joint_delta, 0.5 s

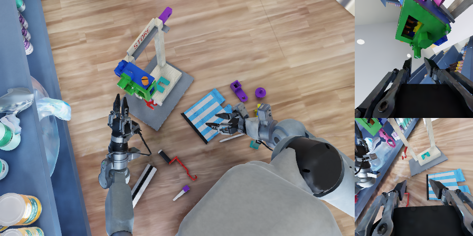R joints -119 72 49 114 42 -18 -22, 259 -291 216, 76 28 -59, 0 -90 -44, 61. L joints 43 -82 19 -46 94 31 -72, 498 -94 384, 45 -64 62, 86 13 -49, 33. Camera 116 44 1433, 19 -20 -96, -72 -69 0

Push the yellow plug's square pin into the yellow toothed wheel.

R489513512474536472599501 L500500500500500500500499
